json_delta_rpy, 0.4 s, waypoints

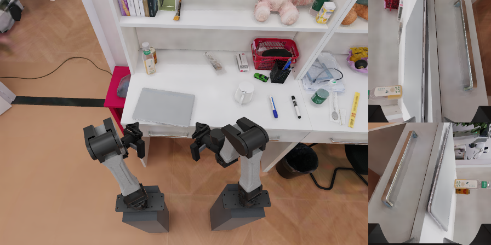R 355 -45 24, 69 63 -36, 33 16 93, 43. L 369 268 18, 72 -58 -37, -40 8 -91, 41. Camera -170 47 959, 51 -2 -86, -3 -100 0

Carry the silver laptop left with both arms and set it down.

{"right": {"position": {"x": -9.5, "y": -4.2, "z": -14.0}, "rotation": {"roll": 0.1, "pitch": 3.7, "yaw": -0.2}}, "left": {"position": {"x": -3.8, "y": 6.2, "z": -2.4}, "rotation": {"roll": -0.3, "pitch": 1.7, "yaw": 2.5}, "grip": 0.57}}
